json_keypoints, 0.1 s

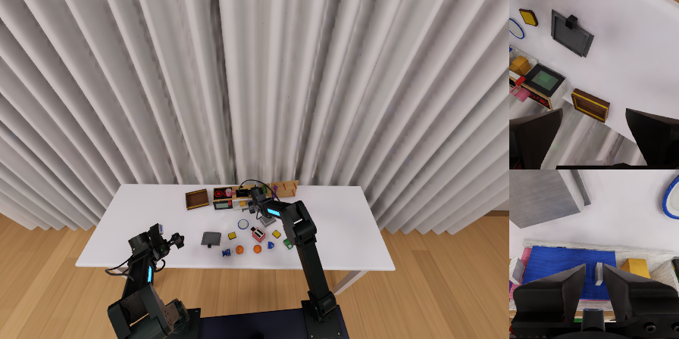R 505 -49 47, 55 12 -83, -19 98 1, 19. L 285 312 154, 66 -24 -71, -18 87 -46, 67. Camera -112 -5 1016, 68 -4 -73, -6 -100 0
{"right": {"points": [439.1, -62.6, 146.5, 508.8, -68.1, 47.0, 501.3, -29.4, 47.4]}, "left": {"points": [205.5, 340.9, 239.2, 276.7, 350.3, 133.6, 292.5, 274.2, 173.8]}}

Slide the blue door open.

{"right": {"points": [440.3, -64.4, 149.5, 511.6, -71.4, 51.1, 504.0, -31.8, 51.0]}, "left": {"points": [205.6, 341.1, 239.4, 276.7, 350.9, 133.4, 292.7, 273.8, 174.1]}}
